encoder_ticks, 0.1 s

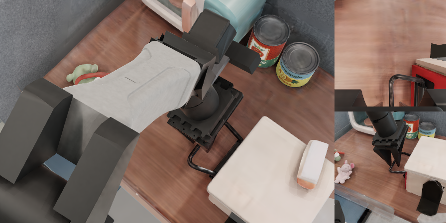R joints 10 97 56 -37 16 5, 284 7 40, 24 -24 -94, 3 -97 25, 28. Camera 70 -109 770, 28 25 -93, 66 -75 0
2163,3155,2681,1628,2230,2105,28

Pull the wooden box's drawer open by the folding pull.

2156,3159,2686,1640,2222,2093,30
